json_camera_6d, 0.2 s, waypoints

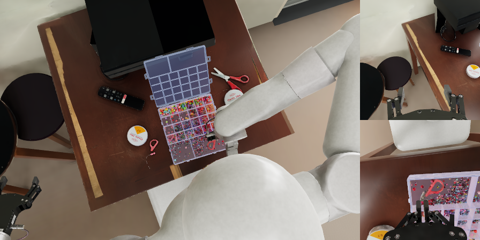R 125 52 1077, 0 17 99, -96 28 -5, 4. L -392 153 810, 0 -70 71, 100 1 1, 71. Camera 1108, 0 -16 -99
{"right": {"position": [0.125, 0.052, 1.077], "rotation": [0.283, 0.945, -0.162, -0.959, 0.278, -0.048], "gripper": 0.004}, "left": {"position": [-0.392, 0.153, 0.810], "rotation": [0.015, -0.710, -0.704, 1.000, 0.013, 0.009], "gripper": 0.071}}

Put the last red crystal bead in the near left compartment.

{"right": {"position": [0.124, 0.048, 1.076], "rotation": [0.279, 0.947, -0.159, -0.960, 0.275, -0.048], "gripper": 0.000}, "left": {"position": [-0.392, 0.153, 0.810], "rotation": [0.015, -0.710, -0.704, 1.000, 0.013, 0.009], "gripper": 0.071}}
